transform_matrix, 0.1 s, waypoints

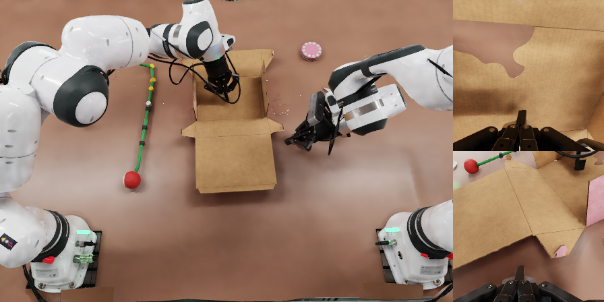R 296 -174 59, -4 72 -69, 92 -25 -30, 0. L 481 26 30, -35 -25 -90, 14 -97 22, 0. Camera -121 20 1020, 37 1 -93, -1 -100 -1
right matrix: 0.389 0.920 -0.037 0.296 0.648 -0.246 0.721 -0.174 0.654 -0.305 -0.692 0.059; gripper: 0.000
left matrix: 0.927 0.141 -0.349 0.481 0.051 -0.966 -0.255 0.026 -0.372 0.218 -0.902 0.030; gripper: 0.000

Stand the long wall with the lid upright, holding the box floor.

right matrix: 0.383 0.923 -0.047 0.305 0.628 -0.223 0.745 -0.160 0.677 -0.315 -0.665 0.058
left matrix: 0.934 0.132 -0.331 0.481 0.054 -0.970 -0.235 0.025 -0.352 0.202 -0.914 0.026
